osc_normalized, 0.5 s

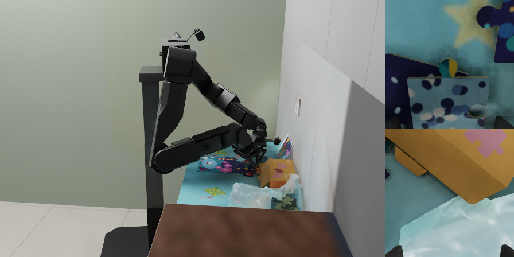R 417 -200 141, 45 21 -87, 42 -91 -1, 62. L 531 114 14, 0 0 -100, -16 -99 0, 59. Base. Camera 55 -1615 811, 7 94 -34, 100 -8 0

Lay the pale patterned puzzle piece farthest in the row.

[0.000, 0.000, 0.000, 0.000, 0.000, 0.000, -0.24, 0.000, -0.008, 0.000, -0.003, -0.003, 0.005, 0.05, 0.000, 0.000, 0.000]
